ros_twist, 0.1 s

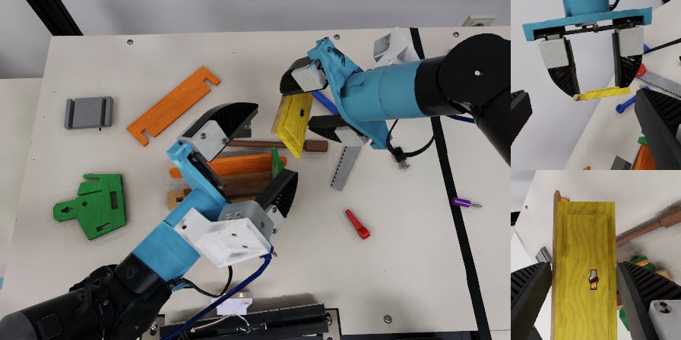R 365 -110 167, 37 53 -76, -48 -60 -64, 59. L 285 -55 209, 74 -66 -11, -52 -47 -71, 94. Camera 105 -31 619, 34 -1 -94, -3 -100 0

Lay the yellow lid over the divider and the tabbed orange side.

right_twist: {linear: {x: -0.022, y: -0.007, z: 0.019}, angular: {x: 0.14, y: 0.10, z: -0.11}}
right_gripper: {position: 0.043}
left_twist: {linear: {x: -0.005, y: -0.003, z: 0.003}, angular: {x: 0.00, y: 0.00, z: 0.00}}
left_gripper: {position: 0.095}
